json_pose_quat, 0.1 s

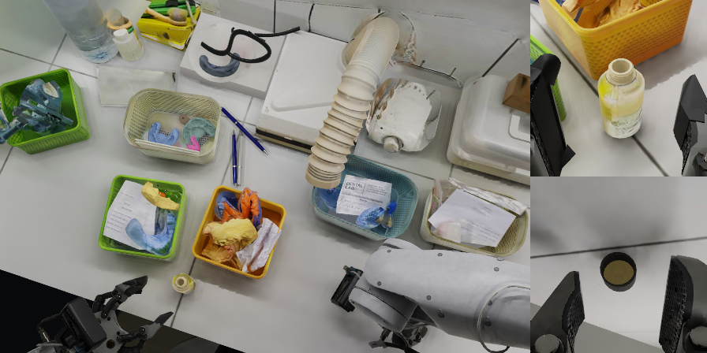R 248 -208 24, -14 -43 -89, 95 -31 0, 41. L 181 219 85, 78 -61 -12, -61 -79 0, 55. Camera 210 48 891, 25 7 -97, 26 -97 0
{"right": {"position": [0.248, -0.208, 0.024], "rotation": [0.135, 0.786, 0.574, -0.188], "gripper": 0.041}, "left": {"position": [0.181, 0.219, 0.085], "rotation": [0.214, 0.708, -0.244, 0.627], "gripper": 0.055}}

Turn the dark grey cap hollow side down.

{"right": {"position": [0.248, -0.216, 0.036], "rotation": [0.091, 0.801, 0.579, -0.122], "gripper": 0.042}, "left": {"rotation": [0.214, 0.709, -0.243, 0.627], "gripper": 0.054}}
